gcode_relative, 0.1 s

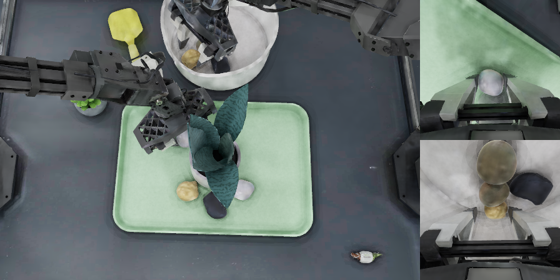R 262 29 25, -23 28 -93, -76 -65 -1, 51. L 79 39 19, -8 -20 -98, 50 -85 14, 38. Camera -152 1 791, 28 -1 -96, -1 -100 1

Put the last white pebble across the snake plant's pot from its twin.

T1 G91 G1 X-0.1 Y-0.3 Z-0.7 A-0.2 B0.1 C0.0 S19.8
T2 G91 G1 X-0.4 Y0.2 Z-0.1 A0.2 B0.1 C0.0 S50.5
